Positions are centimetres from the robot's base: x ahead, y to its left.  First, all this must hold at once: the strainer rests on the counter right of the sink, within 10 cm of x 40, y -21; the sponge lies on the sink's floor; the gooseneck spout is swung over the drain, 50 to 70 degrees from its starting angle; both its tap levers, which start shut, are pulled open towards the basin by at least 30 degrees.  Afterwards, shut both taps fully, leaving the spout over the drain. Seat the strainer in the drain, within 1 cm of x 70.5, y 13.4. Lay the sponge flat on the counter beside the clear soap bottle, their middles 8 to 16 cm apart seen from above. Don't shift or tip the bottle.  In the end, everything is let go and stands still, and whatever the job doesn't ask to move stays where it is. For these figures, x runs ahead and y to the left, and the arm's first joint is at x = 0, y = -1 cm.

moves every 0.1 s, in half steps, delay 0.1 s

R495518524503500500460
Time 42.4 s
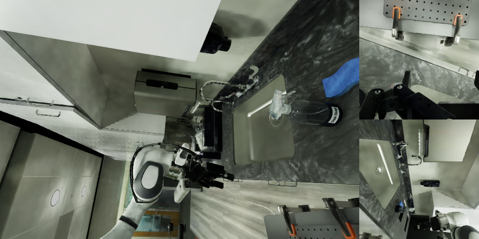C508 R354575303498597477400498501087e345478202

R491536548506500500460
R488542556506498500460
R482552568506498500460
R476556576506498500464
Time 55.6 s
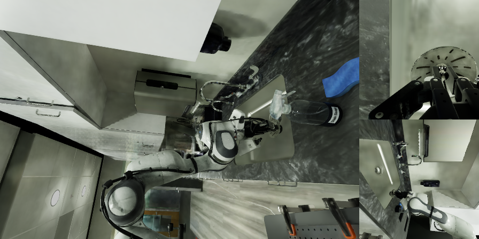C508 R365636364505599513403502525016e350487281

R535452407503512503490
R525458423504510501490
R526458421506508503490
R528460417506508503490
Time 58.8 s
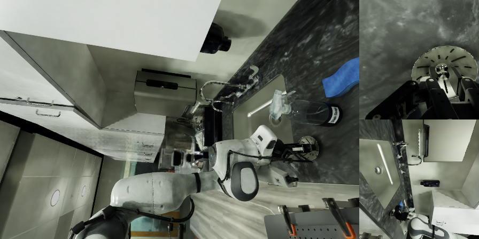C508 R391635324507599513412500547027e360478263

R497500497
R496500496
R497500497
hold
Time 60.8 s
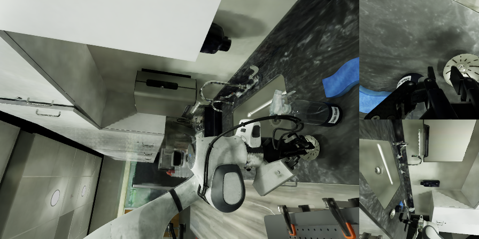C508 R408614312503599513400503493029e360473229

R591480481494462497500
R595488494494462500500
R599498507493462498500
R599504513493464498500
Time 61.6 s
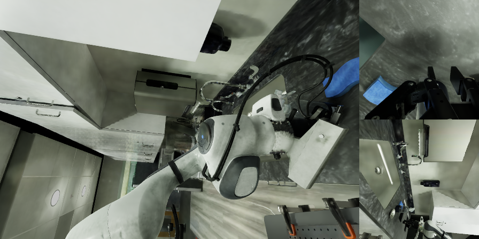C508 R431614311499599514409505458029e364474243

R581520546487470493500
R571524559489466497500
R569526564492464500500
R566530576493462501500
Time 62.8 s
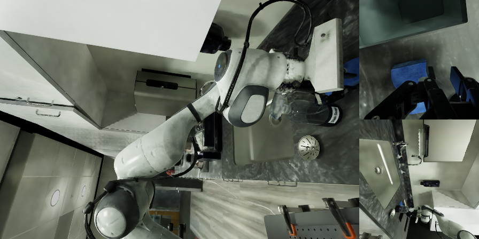C508 R450622338502600504446504416029e366490283

R492510564496464504500
R489508552496462504500
R488504542496466504500
R485502537496466504500
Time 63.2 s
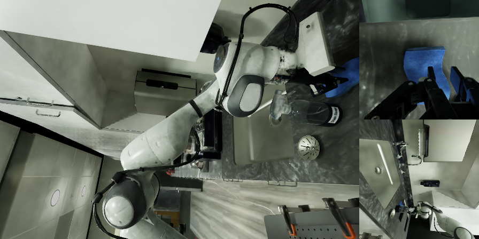C508 R448624347502600503462503408029e366494287

R484500530496470504500
R484500524497472506500
R484500521497474506500
R488498517497480506500
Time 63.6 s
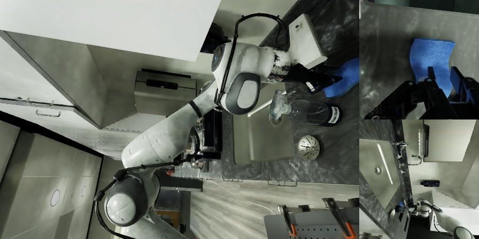C508 R445624351503600502476502403029e366494287

R488498517497482506500
R487496518497480506500
R484496518497480506500
R487496515498486507500
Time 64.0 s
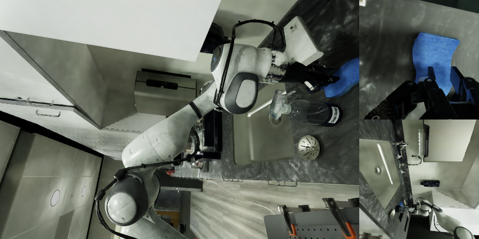C508 R444624352503600501486501401029e365494288

R490496513498492507500
R494494508498496507500
R496494507498496507500
R497494508498498507500
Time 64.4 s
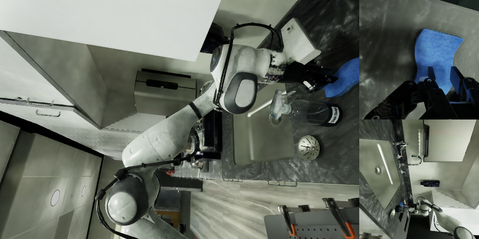C508 R443624353503600501490501401029e365494288

R497494508498498507500
R498494507
R499496504
hold
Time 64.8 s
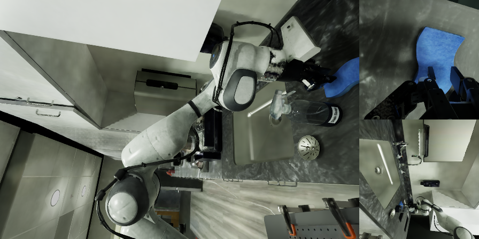C508 R443623353501600500491500400029e367494287

hold
hold
hold
hold
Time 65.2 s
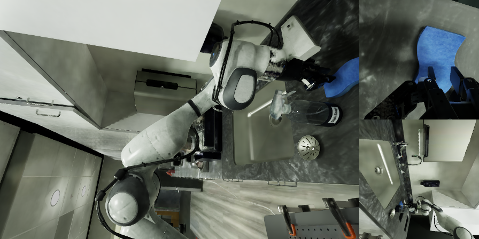C508 R443623354500600500491500400029e367495287

hold
hold
R497518500500496500540
R493536501500492500540
R493554501500490500540
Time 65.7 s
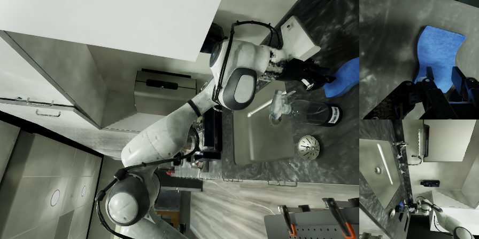C508 R442624354499600500492500400037e367495288

R496564501500492497540
R503564503501494496537
R506554506503494497527
R506546506503496497519
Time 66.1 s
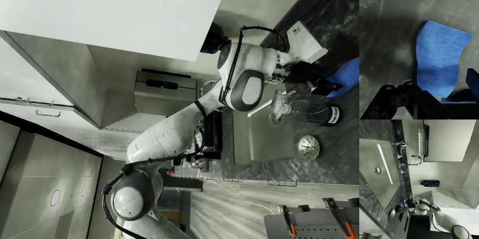C508 R440631353499600498496498400074e368497290

R508536509506498497509
R510530510506500497500
R511528511506500497500
R511530511506502497500
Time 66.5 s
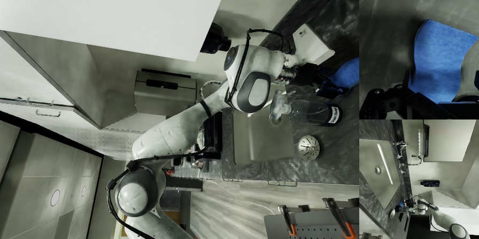C508 R440635353499600497498497400087e369499291

R510530513506502497500
R510528513507500499500
R511522514506500497500
R511516514506500497500
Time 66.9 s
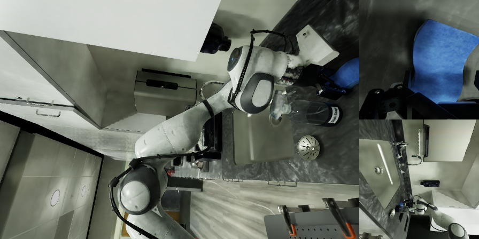C508 R440638352499600497497497400087e370501292

R511512514506502497500
R510512513506502497500
R510512513506502497500
R508512509
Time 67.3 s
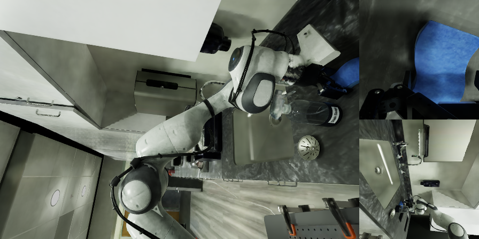C508 R440638353499600498497498400087e370501293

R506508506
R504504504
hold
hold
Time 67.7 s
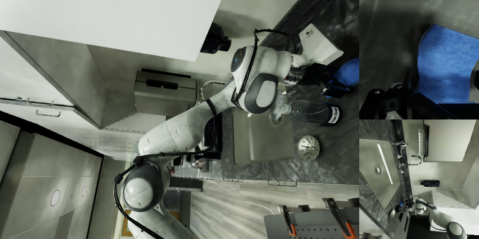C508 R441640354500600499497499400087e370502294

hold
hold
hold
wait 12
R497498497500500500460
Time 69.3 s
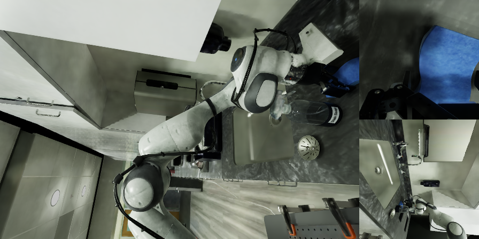C508 R441640354500600499497499400087e370502294

R497498497500500500460
R497500497500500500460
R497498497500500500460
R497500497500500500460
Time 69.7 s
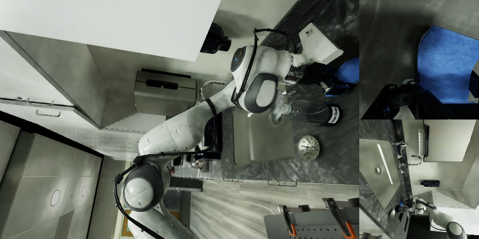C508 R441640354500600499497499400060e370502294

R497500497500500500460
R497500497500500500460
R497498497500500500460
hold
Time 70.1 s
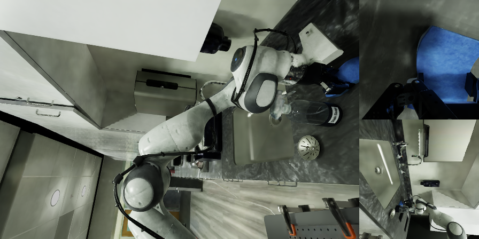C508 R441640354500600499497499400055e370502294

hold
hold
hold
hold
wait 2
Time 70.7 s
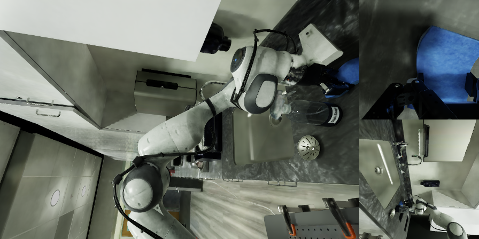C508 R441640354500600499497499400055e370502293

hold
R508476509
R515452516
R519430537500512500490
R523416555499526501490
R506430569496538501490
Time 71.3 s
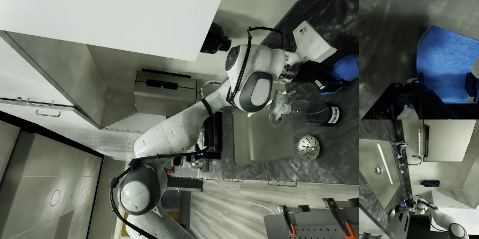C508 R442634357500600502495502400055e370500292

R488452579494544500490
R478476569493538498490
R464494566490538498490
R457504562490542498490
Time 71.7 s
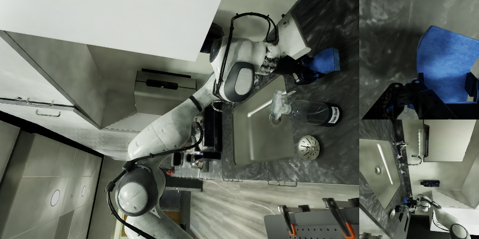C508 R439625368499600504476504403055e368499292

R463510556489538497490
R453508549489540497490
R443506542492542497490
R442504535492540497490
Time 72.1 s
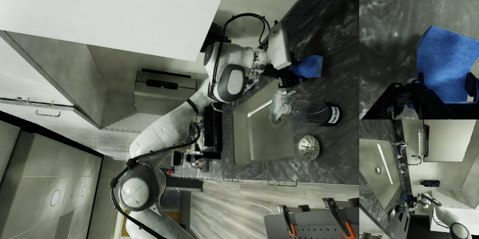C508 R429624376498600503458502409055e363500294

R433502526492540497490
R426500516492540497490
R421498508493540498490
R414494500493540498490
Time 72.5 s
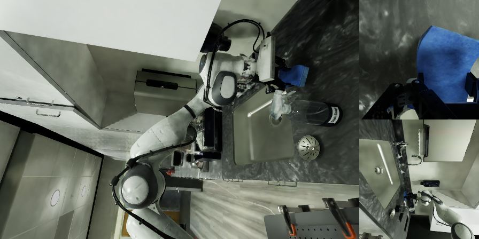C508 R418624381499600502442501418055e357500295

R411488497496542499490
R410484496497542497490
R439486495497532497490
R439486495499532496490
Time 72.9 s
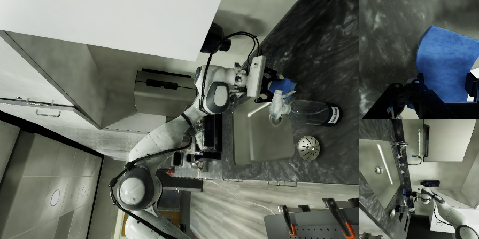C508 R403623382498600500429499430055e351497294

R438486496499534496490
R427486496499538496490
R443488496499528496490
R439488498499530496490
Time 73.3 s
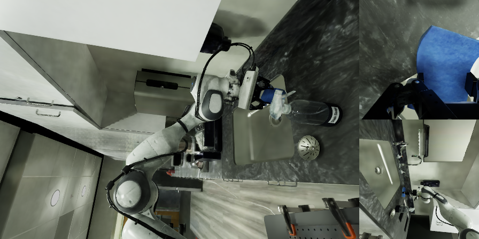C508 R392622382498600500419498441055e346495292

R438488496499534496490
R428486498497538494490
R448488498499528493490
R445496501499530493490
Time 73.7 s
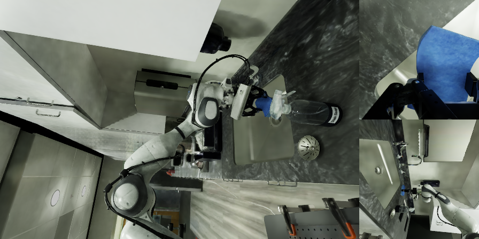C508 R380621383497600500411498454055e342493289

R442506501499534493490
R438512502499538493490
R433526503499540493490
R433540506500540494490
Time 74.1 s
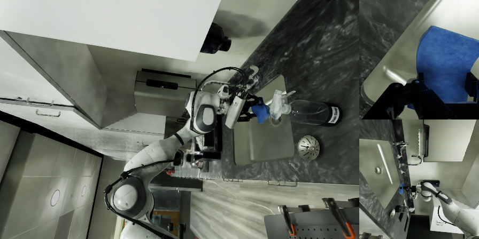C508 R369622383498600500405498468055e337493288

R438554511500540494490
R449572514500540494490
R456588518500538494490
R463598519500536494490
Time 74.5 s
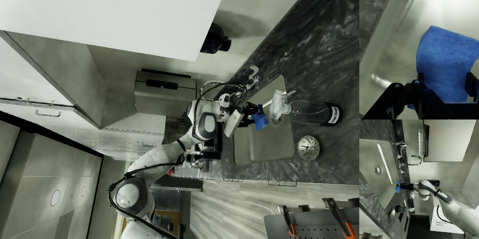C508 R358628382498600500401498485055e332494289

R476580521499528493490
R478582524499528493490
R476584529500530494490
R470592532501530496490
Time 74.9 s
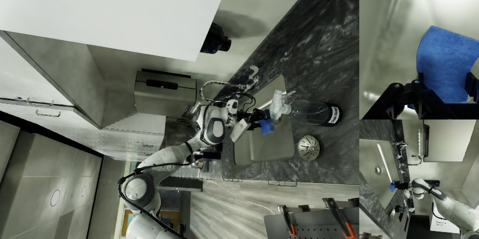C508 R353639381498600499400498499055e328500293

R476580532501524496490
R478586532501524496490
R480592534500524497490
R480600534500526497490
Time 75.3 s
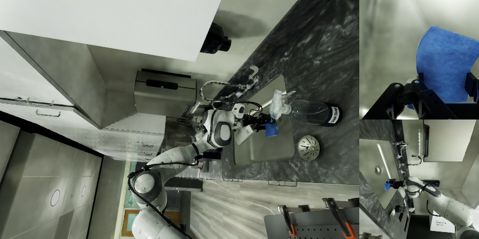C508 R348650382499600500400499510055e325506298

R484588532500520497490
R494586531501516496490
R498580530501512496490
R501576530500510497490
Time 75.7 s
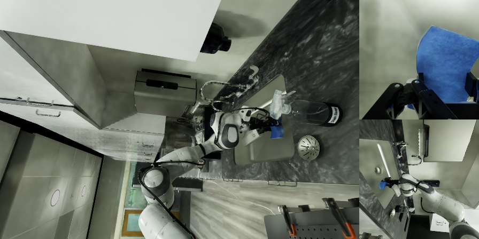C508 R345660383499600499402499517055e323514302

R502568528501508499490
R504562527501508499490
R503552525501506499490
R501546524
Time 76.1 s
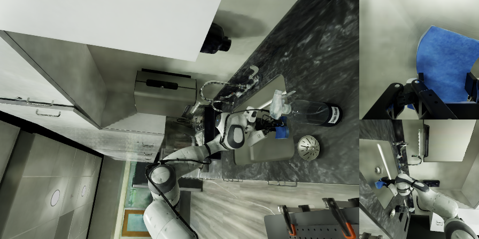C508 R345667383500600499402500519055e323519305

R501542524
R503542523
R504542521
R503544520
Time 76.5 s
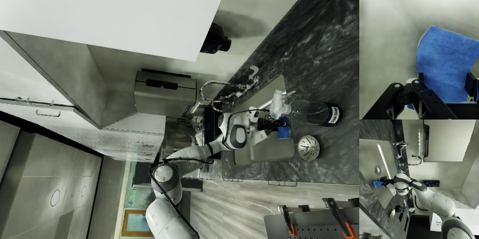C508 R345670384500600499402500519055e323522306

R503538520
R503532520
R503526520
R503524520
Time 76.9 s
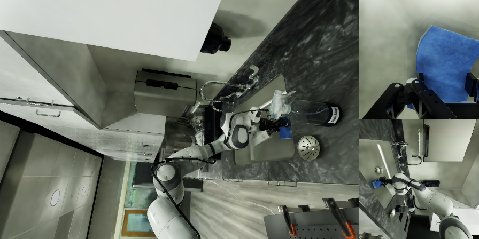C508 R345673384500600499402500520055e323524307

R503520517
R501516513
R501510507
hold
